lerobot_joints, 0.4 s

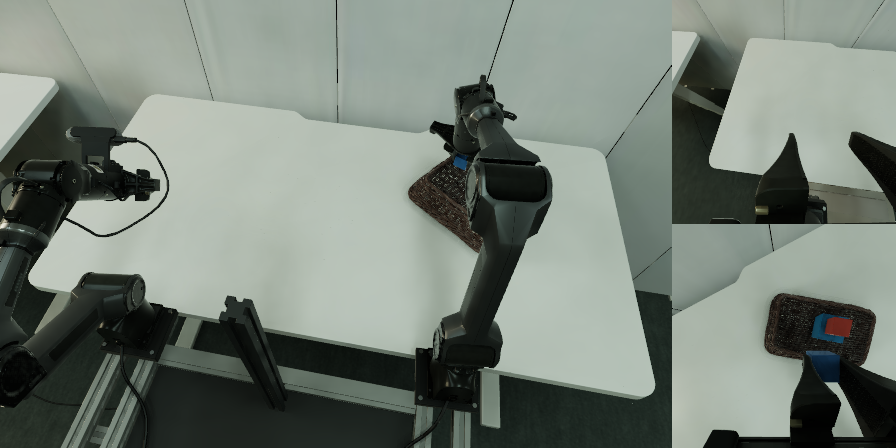R joints 3 107 -85 -14 55 39, 439 -310 198, 31 -14 -94, -46 -89 -2, 29. L joints 7 36 -36 0 54 0, 187 328 285, 63 7 -78, 11 -99 0, 69. Camera -279 -140 915, 57 10 -82, 16 -99 -1
{"right_j1.pos": 3.4, "right_j2.pos": 106.7, "right_j3.pos": -85.4, "right_j4.pos": -13.9, "right_j5.pos": 55.3, "right_j6.pos": 38.9, "right_grip.pos": 29, "left_j1.pos": 7.2, "left_j2.pos": 35.6, "left_j3.pos": -35.9, "left_j4.pos": -0.4, "left_j5.pos": 54.4, "left_j6.pos": 0.4, "left_grip.pos": 69}

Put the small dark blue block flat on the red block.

{"right_j1.pos": -2.1, "right_j2.pos": 107.8, "right_j3.pos": -87.4, "right_j4.pos": -15.8, "right_j5.pos": 57.3, "right_j6.pos": 45.2, "right_grip.pos": 0, "left_j1.pos": 7.2, "left_j2.pos": 35.6, "left_j3.pos": -35.9, "left_j4.pos": -0.4, "left_j5.pos": 54.4, "left_j6.pos": 0.4, "left_grip.pos": 70}
